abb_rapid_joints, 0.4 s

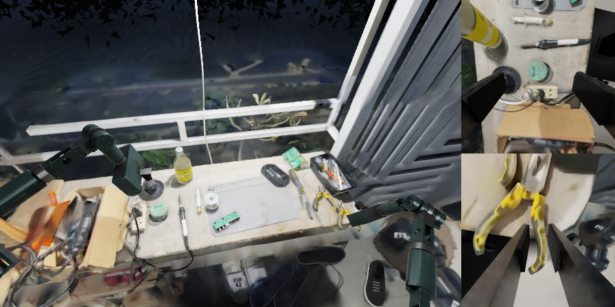R joints -85 85 123 -83 17 77 -54, 555 -507 17, 32 10 -94, 32 -95 1, 21. L joints -123 -66 135 -90 -48 86 37, 587 307 188, 6 -25 -97, -98 -22 0, 80. Torso joints 80. Base. Camera 107 1 847, 71 0 -71, 0 -100 0
T_ROB_R: MoveAbsJ [-85.4,84.7,123.4,-82.6,17.5,77.1,-54.1], vmax, fine, tool0;
T_ROB_R: g_MoveTo 21.5;
T_ROB_L: MoveAbsJ [-123.1,-65.8,134.6,-90.0,-48.4,86.2,36.9], vmax, fine, tool0;
T_ROB_L: g_MoveTo 80.0;
Set_torso [80.3];
Set_base [0.0,0.0,0.0];

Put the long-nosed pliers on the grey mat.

T_ROB_R: MoveAbsJ [-85.4,84.7,123.4,-84.7,17.3,79.3,-53.7], vmax, fine, tool0;
T_ROB_R: g_MoveTo 12.8;
T_ROB_L: g_MoveTo 79.4;
